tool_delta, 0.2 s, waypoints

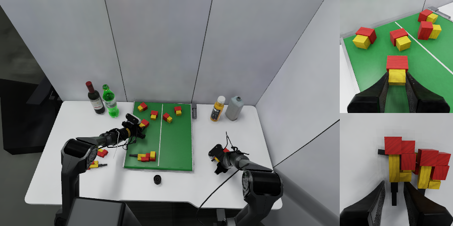R 299 998 376, 7 97 23, 74 -21 64, 28. L -131 971 578, 47 61 64, 81 0 -59, 28. Camera 1027, 2 82 57, 100 -3 0

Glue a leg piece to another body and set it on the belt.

R500500500500500500499 L498500501500500500472
